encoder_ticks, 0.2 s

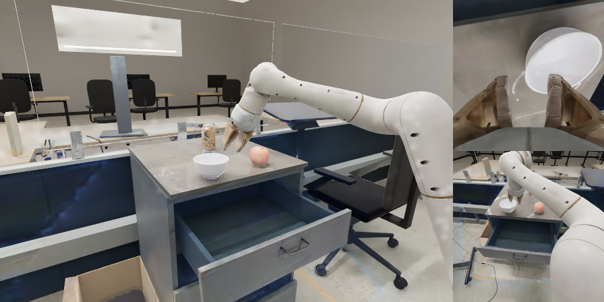R joints 22 25 29 48 -25 84 -123, 714 81 105, 41 14 -90, 19 95 23, 45. Camera 51 634 350, 75 -60 -28, -62 -78 1
2296,2335,2376,2595,1768,3003,643,45

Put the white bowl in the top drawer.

2292,2346,2376,2605,1764,2986,646,46
